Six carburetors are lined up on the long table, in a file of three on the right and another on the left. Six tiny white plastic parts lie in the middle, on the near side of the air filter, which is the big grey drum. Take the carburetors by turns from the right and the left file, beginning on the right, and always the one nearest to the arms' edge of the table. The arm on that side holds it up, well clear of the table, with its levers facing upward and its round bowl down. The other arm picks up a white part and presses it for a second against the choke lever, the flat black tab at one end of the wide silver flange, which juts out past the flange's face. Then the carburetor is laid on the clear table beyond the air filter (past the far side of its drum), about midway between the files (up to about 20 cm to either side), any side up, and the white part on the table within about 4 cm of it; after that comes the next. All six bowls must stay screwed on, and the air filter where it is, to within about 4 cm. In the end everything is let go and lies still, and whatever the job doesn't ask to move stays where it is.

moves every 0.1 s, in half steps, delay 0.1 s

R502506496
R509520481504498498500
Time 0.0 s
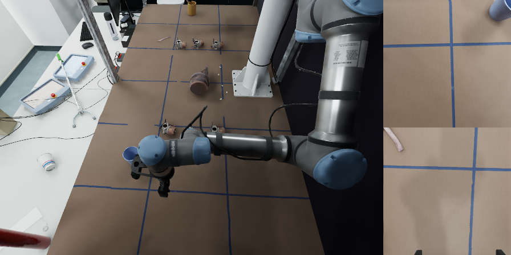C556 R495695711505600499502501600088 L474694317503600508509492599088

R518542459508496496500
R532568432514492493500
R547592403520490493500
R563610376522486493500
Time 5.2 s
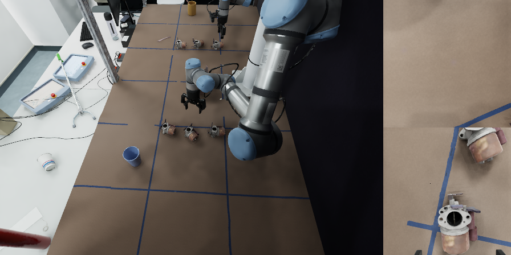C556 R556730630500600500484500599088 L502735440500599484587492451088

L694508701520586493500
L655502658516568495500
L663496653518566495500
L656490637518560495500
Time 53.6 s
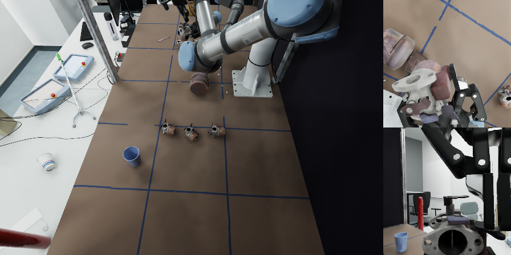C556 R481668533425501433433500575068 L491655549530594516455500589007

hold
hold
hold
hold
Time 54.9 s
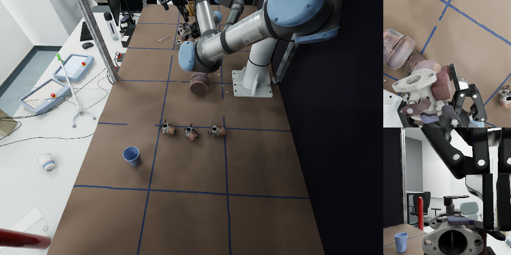C556 R481668533425501433433500575068 L491655548530594515455500589007

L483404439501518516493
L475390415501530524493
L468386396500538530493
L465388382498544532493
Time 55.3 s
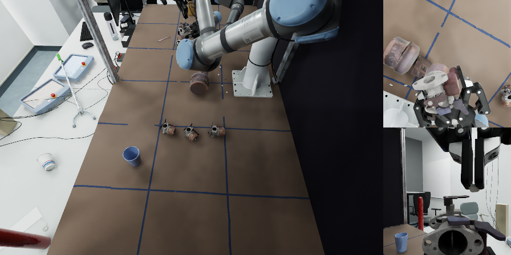C556 R481668533425501433433500575068 L489646542527595514461498592007

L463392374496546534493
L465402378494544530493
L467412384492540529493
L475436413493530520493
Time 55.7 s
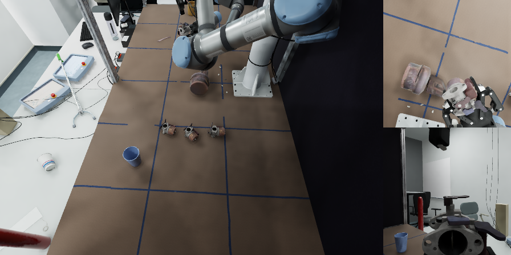C556 R481668533425501433433500575068 L485633528516598508479495598007

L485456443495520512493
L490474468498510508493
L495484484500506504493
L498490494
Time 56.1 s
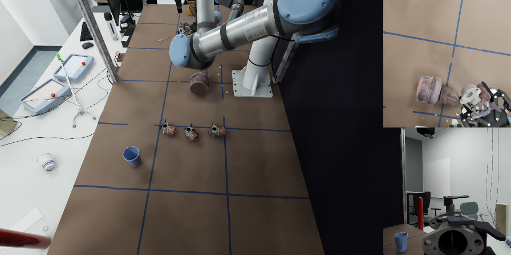C556 R481668533425501433433500575068 L483627519510599505489496599007

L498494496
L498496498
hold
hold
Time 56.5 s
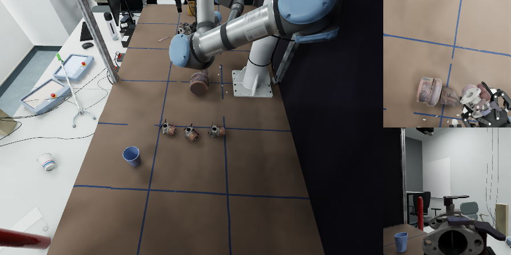C556 R481668533425501433433500575068 L483626519509599505490496599007

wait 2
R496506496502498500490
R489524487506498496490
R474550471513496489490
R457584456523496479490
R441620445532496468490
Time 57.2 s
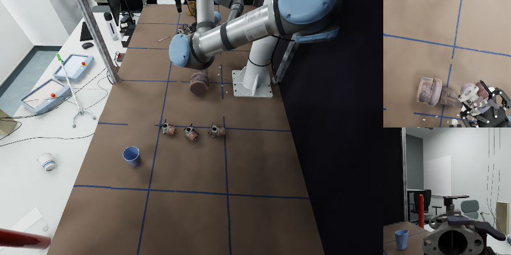C556 R480671532426504433433500574068 L482626519509599505490496599007

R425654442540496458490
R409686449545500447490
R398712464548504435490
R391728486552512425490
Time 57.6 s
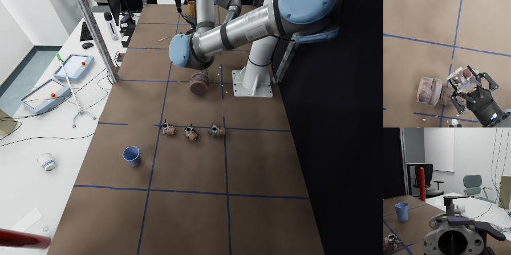C556 R471688525430526434431499573068 L482626519509599505490496599007

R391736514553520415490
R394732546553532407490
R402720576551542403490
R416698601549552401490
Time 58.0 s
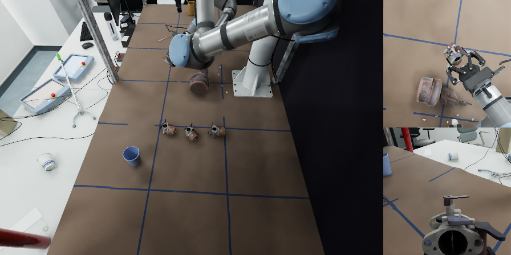C556 R458716525440561448437505578068 L482626519509599505490496599007

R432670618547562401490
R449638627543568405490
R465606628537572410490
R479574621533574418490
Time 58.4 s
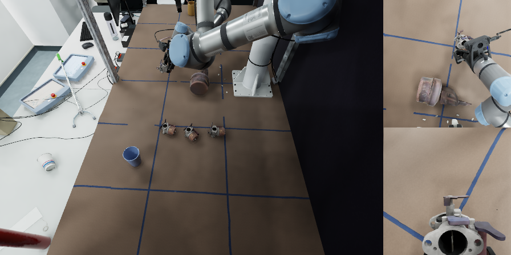C556 R449738538463589475460509591068 L482626519509599505490496599007

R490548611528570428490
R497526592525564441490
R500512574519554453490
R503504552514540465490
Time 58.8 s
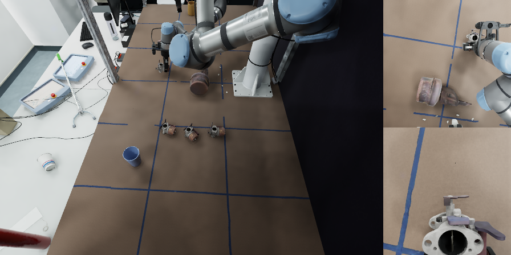C556 R447746551488599494490505599068 L482626519509599505490496599007

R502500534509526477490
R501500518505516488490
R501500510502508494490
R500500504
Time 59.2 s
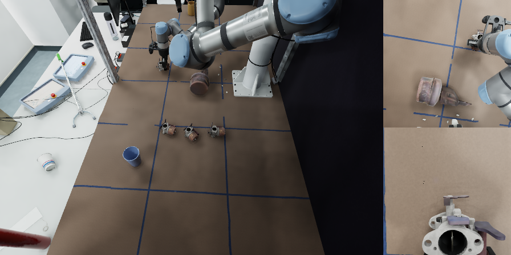C556 R448746556499600500504500600068 L482626519509599505490496599007

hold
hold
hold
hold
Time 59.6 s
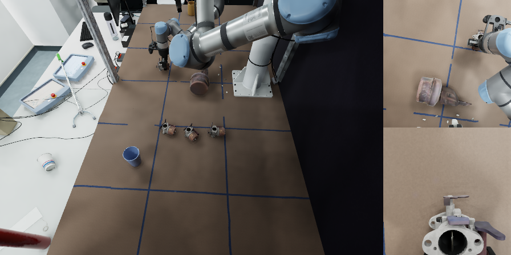C556 R448746557500600500505500600068 L482626519509599505490496599007

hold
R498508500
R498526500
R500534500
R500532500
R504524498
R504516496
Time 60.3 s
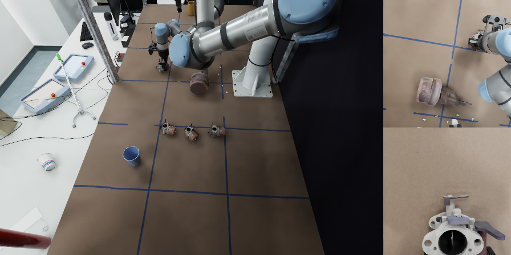C556 R447749557500600500505500600068 L482626519509599505490496599007

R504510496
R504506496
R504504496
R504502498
